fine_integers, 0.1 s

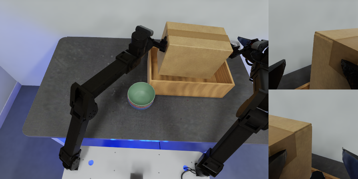R 558 -454 296, 86 51 -5, 51 -86 -5, 87. L 555 -70 316, 84 -53 -9, -53 -85 3, 86. Camera -85 24 824, 53 1 -85, 4 -100 2
55774,-45435,29620,-19709,-4831,-18432,8670,55497,-6967,31581,19905,-5410,18079,8631

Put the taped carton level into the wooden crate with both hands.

55475,-44802,24713,-19435,-5213,-18158,8780,55618,-7544,26658,19751,-5284,18197,8780
